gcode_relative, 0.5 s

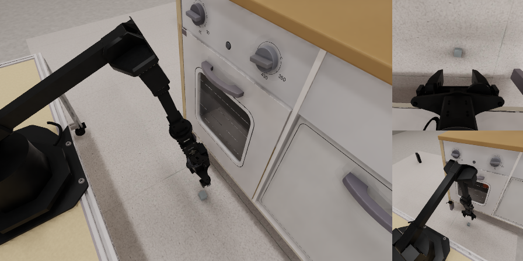R 339 -44 148, 17 -2 -98, -2 100 -3, 51. Camera 151 -314 742, 35 54 -76, 84 -54 0

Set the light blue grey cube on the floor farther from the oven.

G91 G1 X12.0 Y-0.3 Z-48.6 A1.2 B-6.1 C-4.3 S49.7
